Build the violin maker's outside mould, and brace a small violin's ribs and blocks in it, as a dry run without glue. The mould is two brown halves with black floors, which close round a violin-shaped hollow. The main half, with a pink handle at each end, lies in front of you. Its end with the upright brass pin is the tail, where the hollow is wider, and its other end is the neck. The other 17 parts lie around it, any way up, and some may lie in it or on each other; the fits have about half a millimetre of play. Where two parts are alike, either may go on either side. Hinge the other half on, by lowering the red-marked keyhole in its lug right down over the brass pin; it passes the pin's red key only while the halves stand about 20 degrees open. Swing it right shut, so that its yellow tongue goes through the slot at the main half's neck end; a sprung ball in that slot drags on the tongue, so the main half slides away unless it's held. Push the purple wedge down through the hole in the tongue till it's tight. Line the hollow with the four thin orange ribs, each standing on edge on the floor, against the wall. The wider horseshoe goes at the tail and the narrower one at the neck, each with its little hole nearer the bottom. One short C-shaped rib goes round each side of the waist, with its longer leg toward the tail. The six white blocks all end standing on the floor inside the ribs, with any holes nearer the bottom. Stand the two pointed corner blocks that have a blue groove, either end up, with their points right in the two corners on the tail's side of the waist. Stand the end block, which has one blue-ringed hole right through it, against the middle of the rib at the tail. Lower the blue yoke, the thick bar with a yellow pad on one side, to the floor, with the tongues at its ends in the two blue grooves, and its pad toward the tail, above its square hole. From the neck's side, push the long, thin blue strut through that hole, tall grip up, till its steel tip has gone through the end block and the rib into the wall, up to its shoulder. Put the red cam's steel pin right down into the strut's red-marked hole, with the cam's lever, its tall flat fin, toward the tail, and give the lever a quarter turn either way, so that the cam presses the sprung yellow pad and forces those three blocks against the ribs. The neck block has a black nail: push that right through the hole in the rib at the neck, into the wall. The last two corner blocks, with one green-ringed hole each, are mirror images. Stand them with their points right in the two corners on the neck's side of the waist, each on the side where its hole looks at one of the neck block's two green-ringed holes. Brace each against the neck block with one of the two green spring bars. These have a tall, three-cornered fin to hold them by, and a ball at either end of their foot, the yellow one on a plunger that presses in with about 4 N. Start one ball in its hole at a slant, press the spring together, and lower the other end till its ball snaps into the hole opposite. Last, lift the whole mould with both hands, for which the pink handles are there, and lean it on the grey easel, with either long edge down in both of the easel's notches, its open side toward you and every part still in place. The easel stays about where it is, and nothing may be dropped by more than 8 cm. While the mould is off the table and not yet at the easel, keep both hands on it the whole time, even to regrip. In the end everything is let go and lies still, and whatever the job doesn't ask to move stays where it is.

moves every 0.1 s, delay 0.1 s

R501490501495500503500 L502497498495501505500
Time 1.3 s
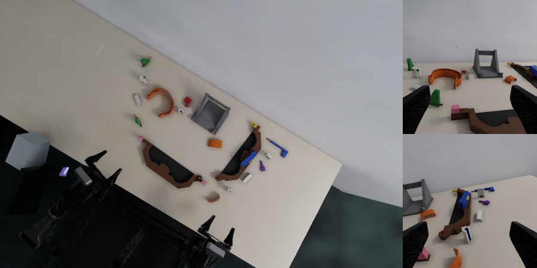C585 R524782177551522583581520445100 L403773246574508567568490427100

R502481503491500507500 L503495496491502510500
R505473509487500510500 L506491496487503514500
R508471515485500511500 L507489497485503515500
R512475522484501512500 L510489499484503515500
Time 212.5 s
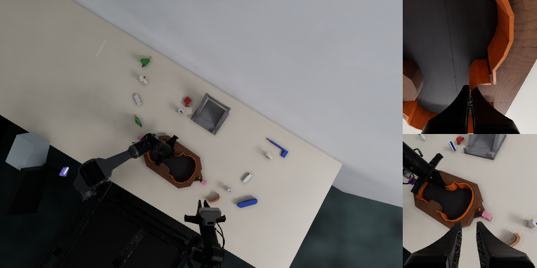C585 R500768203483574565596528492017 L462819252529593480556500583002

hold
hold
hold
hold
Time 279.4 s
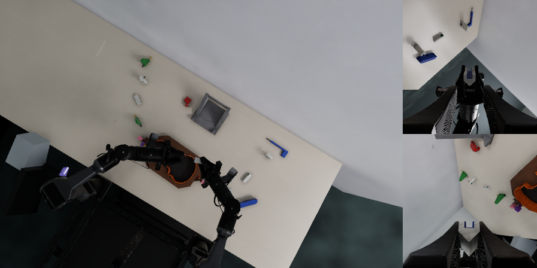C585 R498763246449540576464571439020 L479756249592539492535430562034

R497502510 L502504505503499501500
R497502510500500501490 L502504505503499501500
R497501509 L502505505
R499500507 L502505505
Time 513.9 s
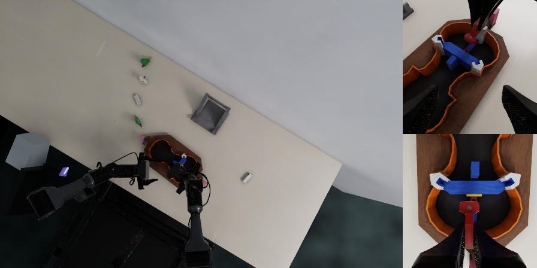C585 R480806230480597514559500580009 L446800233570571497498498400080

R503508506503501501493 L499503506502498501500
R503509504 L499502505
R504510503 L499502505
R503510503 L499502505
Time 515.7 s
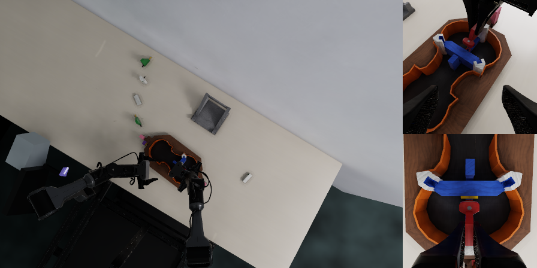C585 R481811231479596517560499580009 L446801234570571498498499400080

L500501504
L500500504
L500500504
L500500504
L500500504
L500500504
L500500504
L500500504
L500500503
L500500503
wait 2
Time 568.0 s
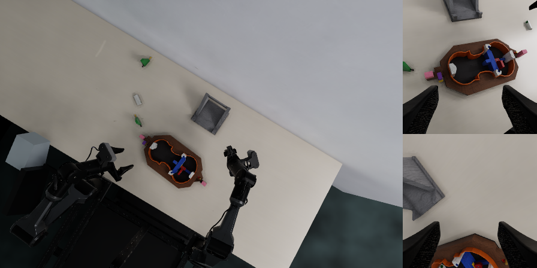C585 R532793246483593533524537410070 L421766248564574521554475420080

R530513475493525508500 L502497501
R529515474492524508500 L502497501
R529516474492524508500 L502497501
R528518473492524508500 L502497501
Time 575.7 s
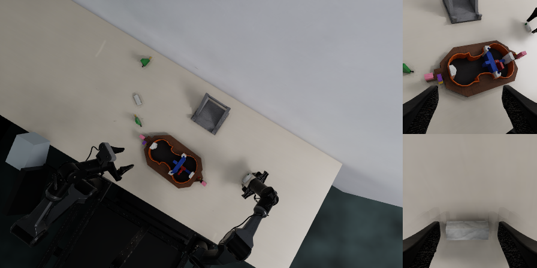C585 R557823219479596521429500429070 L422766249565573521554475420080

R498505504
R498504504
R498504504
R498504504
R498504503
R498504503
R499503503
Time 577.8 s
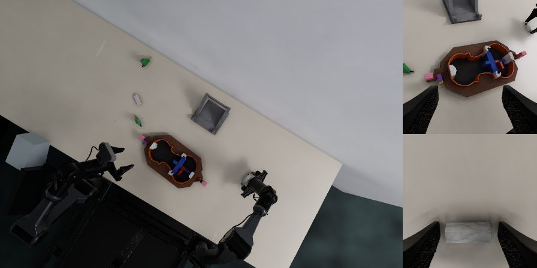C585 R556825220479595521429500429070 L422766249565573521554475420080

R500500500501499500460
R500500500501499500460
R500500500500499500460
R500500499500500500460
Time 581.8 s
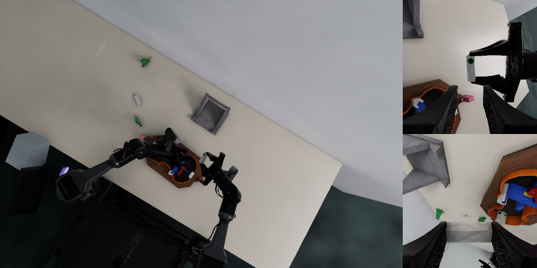C585 R502785246455568558452536420052 L485770252576564490545436438033

R487486502505498501490
R489488501505499501490
R490488502504499501490
R491489501504499500490
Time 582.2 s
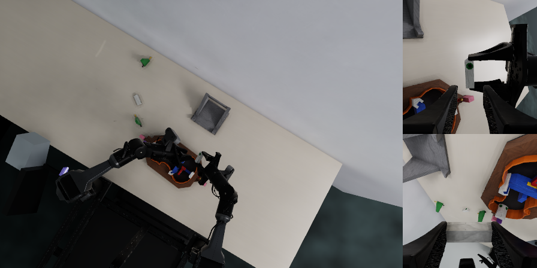C585 R497782247453565560453539421052 L485770252576564490545436438033

R491489502504499500490
R491489502504499500490
R493490501504499500490
R496491500
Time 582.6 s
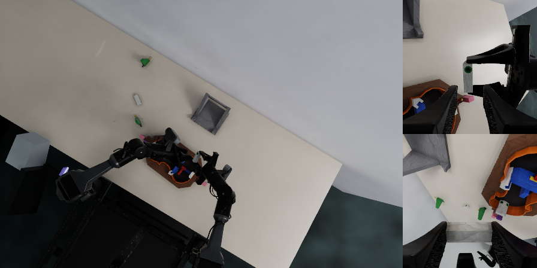C585 R494781248452563561453540421052 L485770252576564490545436438033

R498492500
R499493500
R499493500
R499493500
R499493500
R499493500
R499493500
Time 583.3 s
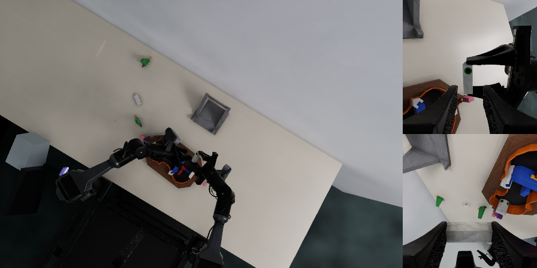C585 R494780248451562561454541422052 L485770252576564490545436438033

R499495500
R499497500
hold
hold
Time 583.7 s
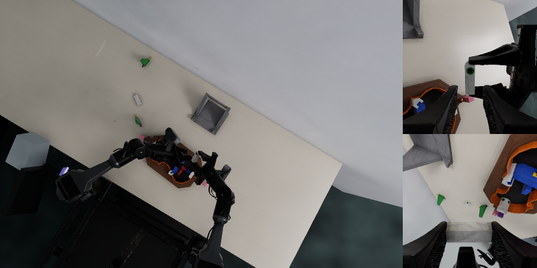C585 R493779248451561562454542422052 L485770252576564490545436438033

hold
L506505499
L513510498
L512510498
L512510497
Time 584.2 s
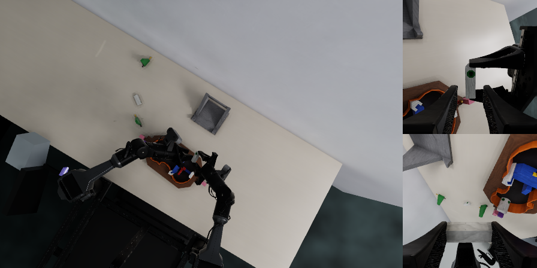C585 R493779248451561562454542422052 L487772252576564490546436438033

L511508498
L511507498
L510506498
L508505498
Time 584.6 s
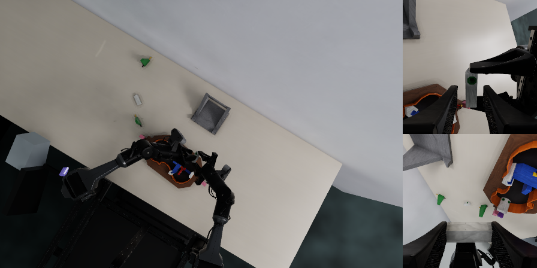C585 R493779248451561562454543422052 L490775251576564490546436439033

L508505498
L506504498
L506504498
L507504498
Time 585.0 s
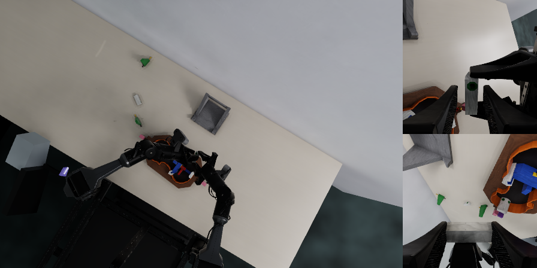C585 R493779248451561562454543422052 L492777251576564490546436439033

L505503498
L503502498
L501500498
hold
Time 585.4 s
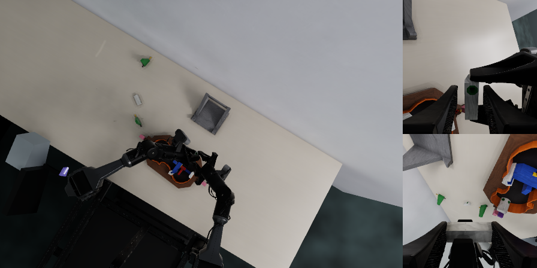C585 R493779248451561562454542422052 L494778251576564490546436439033

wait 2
L501500498501501500468
L500500499501500500468
L500500499501500500482
L500500500501500500486
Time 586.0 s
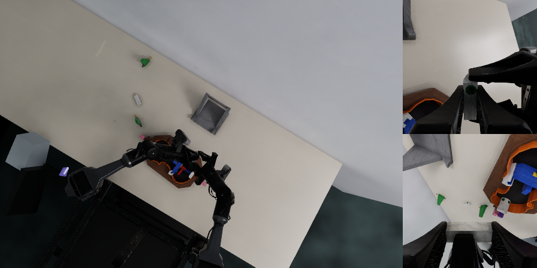C585 R493779248452561562454543422052 L494778251576564490546436439015

L500500500501500500486
L500500499501500500486
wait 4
R500500500499500501515
R500500500499500501515
R500500500499501501513
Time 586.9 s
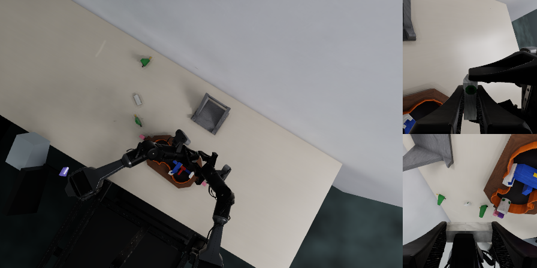C585 R493779248452561563454543422058 L494778251576564490546436438015

hold
L498501501
L498501501
L498501501
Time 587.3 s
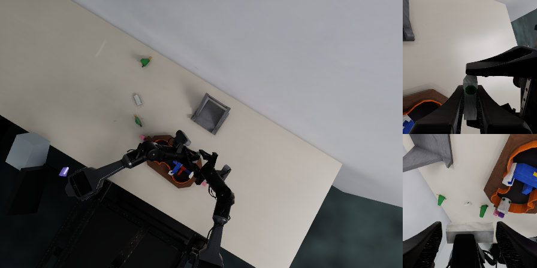C585 R493779248452561563453542422066 L494778250576564490546436438015

R503497498 L498501501
R505495495 L498500501
R507491491
R510488488
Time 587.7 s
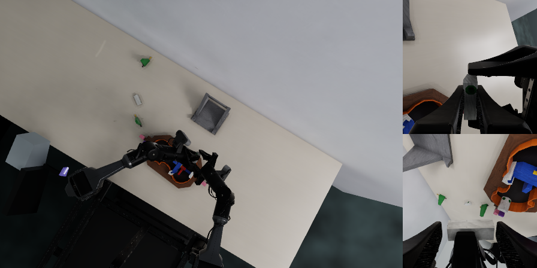C585 R493778247451561563452542423066 L494778250576564490546436438015

R513487484
R515486482
R512483480502497496500 L493495498495497500490
R509482479504496494500 L486491495490494500490
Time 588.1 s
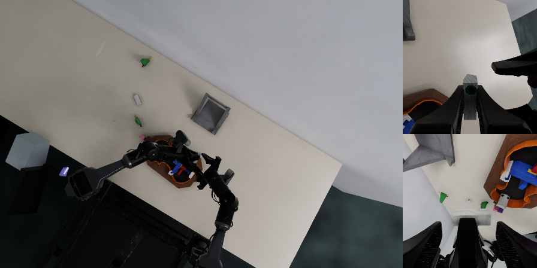C585 R497773243451560563452542423066 L494778250576564490546436438015

R504478475508492489500 L481487491484490500490
R501475471510490485500 L480485487481488500490
R499475468511488482500 L480485484479487500490
R498476467512488481500 L480487483478487500490
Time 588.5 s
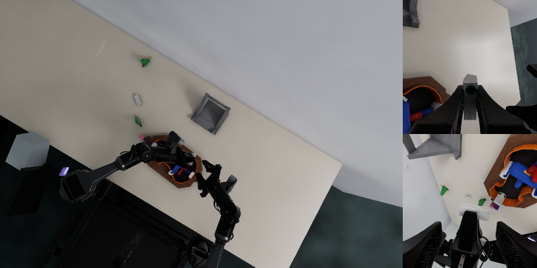C585 R498764236453559566463554425066 L488774248577563490552429453015

R497479468512487480466 L480488482478487500490
R496482469511488480466 L481489482477487500490
R495484470511488480479 L481490482477487500490
R495486470511488480500 L481490482477488500490
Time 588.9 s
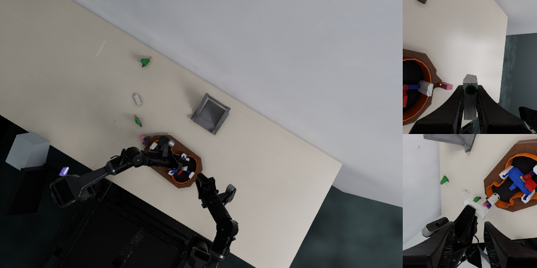C585 R496755226456558568486570430034 L482771243578561488558421479015

R494488471511487479500 L481491481477488500490
R493489472511487479500 L481492480477489501490
R493491473510487479500 L481493480477489501490
R493492474510487479500 L481494480478489501490
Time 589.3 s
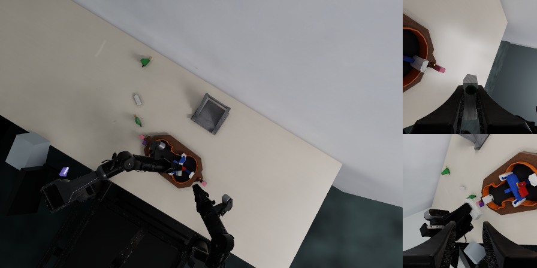C585 R493750217459558570510580441033 L475768237580559486560420506015

R493493476510487479500 L481495480478488501490
R492495477509487479500 L481495481477488501490
R492496478509487479500 L482495481477489501490
R492497479509486478500 L483496481477489501490
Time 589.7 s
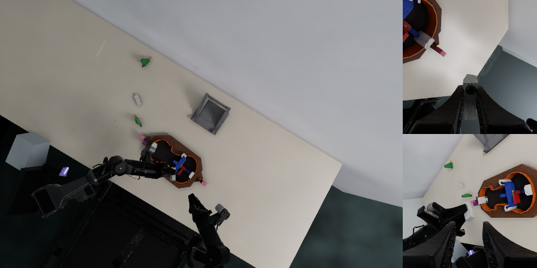C585 R491746210462557572535582454033 L468767232581557485558425532015

R492497481509486478500 L483497481477489501490
R492498483509486479500 L482498481477489501490
R492499484509486479500 L483499481477489501490
R492499485509485479500 L483499481477489501490
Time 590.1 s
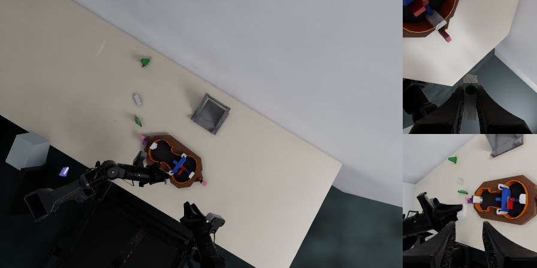C585 R488743204463557573558576470033 L462766227582554483553437556015

R492500487509485479500 L485501481477490502490
R493500489509485480500 L487503481477490502490
R493501491509485480500 L493502487484493501490
R493501493509485480500 L497500492491496500490
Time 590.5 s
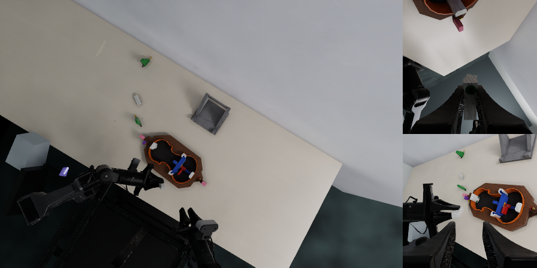C585 R485742200463557574576564489033 L457767222583552480547453575015

R493501494510484480500 L501498497496498499490
R494501496510484480500 L502498499
R494501499510484481500 L502499500
R493501500510484481500
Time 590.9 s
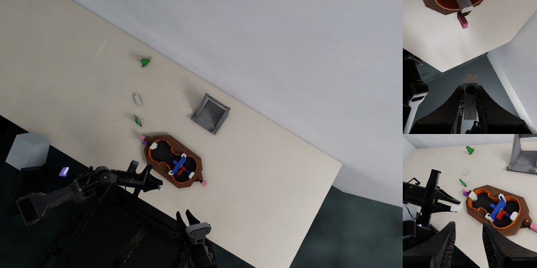C585 R482741198461556573587548509033 L456767220584551480545457578015

R493502502511484482500
R494503504511484482500
R494504505511483482500
R492504506512483483500
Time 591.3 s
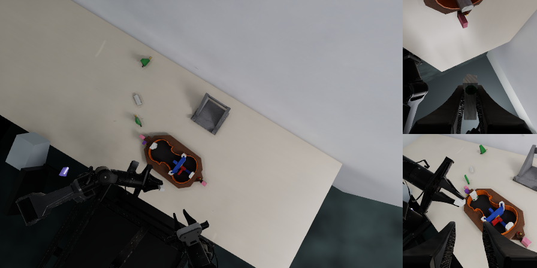C585 R478741198458556571591529531033 L456766220584551480545457578015

R491504508512483484500
R490505509512483485500
R490506511512483485500
R490508513511482485500
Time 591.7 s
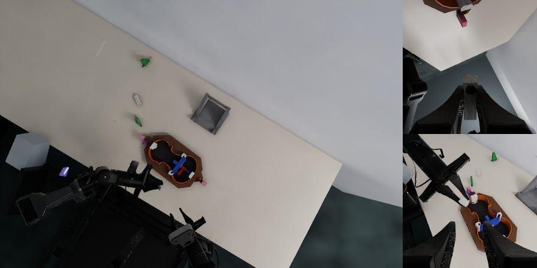C585 R475742198454554570586508551033 L457766220584550480544457579015

R490509514511482486500
R490510515511483486500
R489511516512483486500
R489512516513483487500
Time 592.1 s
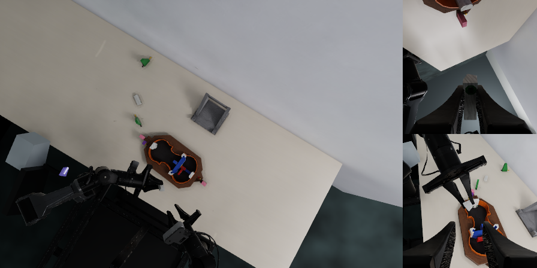C585 R471744202448554567573488567033 L457766220584550480544457579015

R489514517512484487500
R489514516511485489500
R492512514509488491500
R493510512507492493500
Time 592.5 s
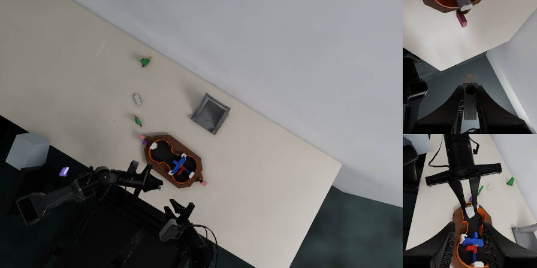C585 R467747205443552564557469576033 L457766220584550480544457579015

R495509511505494495500
R495509510503496496500
R496509510503496497500
R496509510503497497500
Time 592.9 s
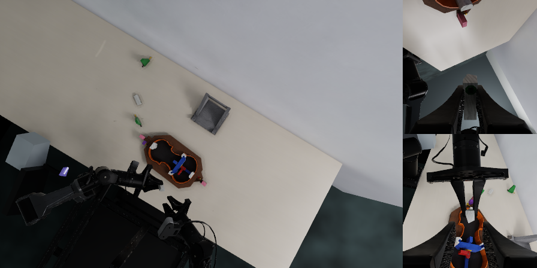C585 R465749208442552562549461578033 L457766220584550480544457579015

R495510509503496497500
R497508508501498498500
R499506506
R500504504
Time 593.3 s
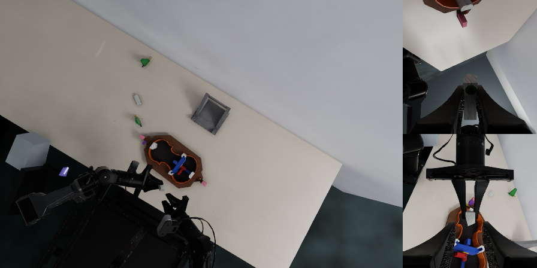C585 R464751210441552561545458579033 L457766220584550480544457579015

R500504504
R500504504
R500504504
R501504503
R501504503
R501504503
R497507506
R493510510
R491512513
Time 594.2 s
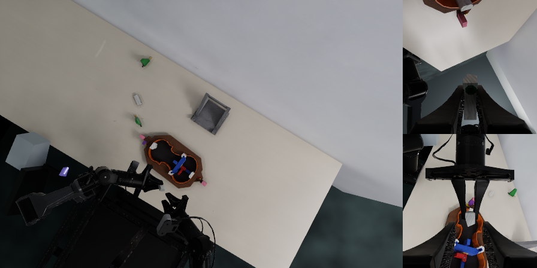C585 R463752210441552561544457579033 L457766220584550480544457579015

R490512514
R494509511
R494508510
R494508509
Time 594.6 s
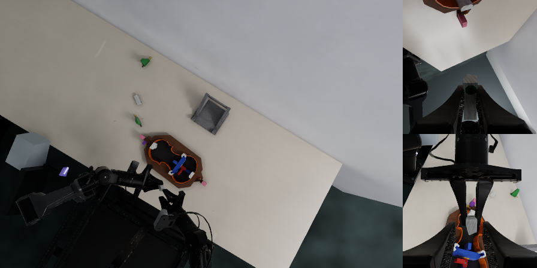C585 R460755214441552561545458579033 L457766220584550480544457579015

R495507509
R495507509
R496507508
R496507508
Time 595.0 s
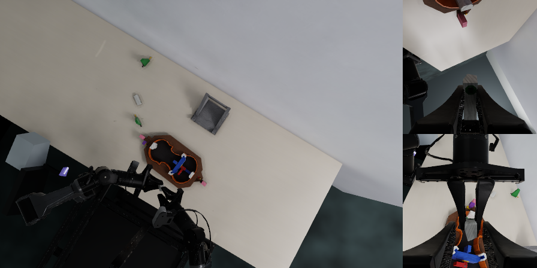C585 R458757216441552561545458579033 L457766220584550480544457579015

R496506507
R496506507
R498505505
R499504504
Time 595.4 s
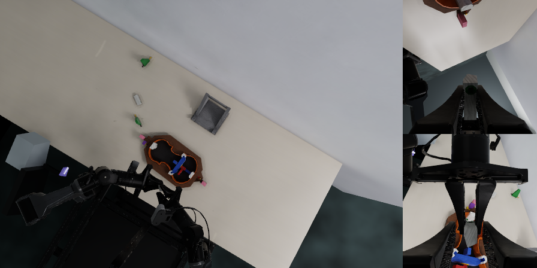C585 R457758217441552561545458579033 L457766220584550480544457579015

R500503503
R500503502
R500503502
R500503502
R500503502
R500503502
R500502502
R500501501500501500468
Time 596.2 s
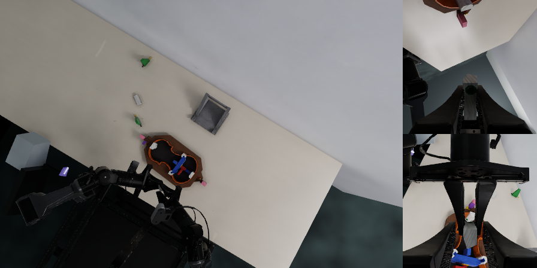C585 R457759218441552561545458579033 L457766220584550480544457579015

R500500501500501500468
R500500500500501500482
R500500500500500500487
R500500500500500500487
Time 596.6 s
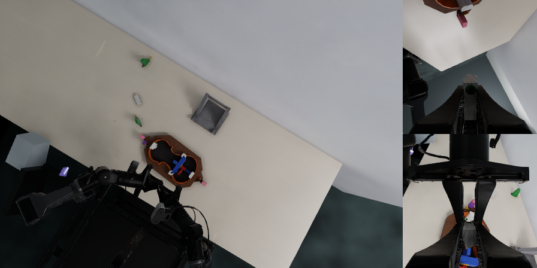C585 R457759218441552562545458579015 L457766220584550480545457578015

R500500500500500500487
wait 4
L500499500500500500515
L500499500500500500515
L500499500500500500513
hold
hold
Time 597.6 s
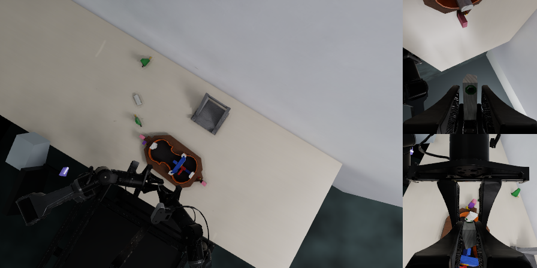C585 R457759218441552562545458579015 L457766220584550480545457578029

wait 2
L496497501
L493495501
L488492502
L483489503
